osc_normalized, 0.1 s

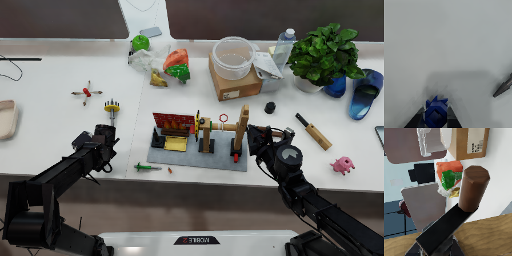R 342 -171 173, 90 37 -23, -25 2 -97, 22. L 324 347 30, 31 40 -86, 79 -61 0, 19. Camera -20 -14 863, 48 3 -88, -2 -100 -4

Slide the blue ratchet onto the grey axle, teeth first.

[0.000, 0.000, 0.000, 0.000, 0.000, 0.000, 0.99, -0.005, -0.003, 0.072, -0.003, 0.004, -0.001, 1.00]
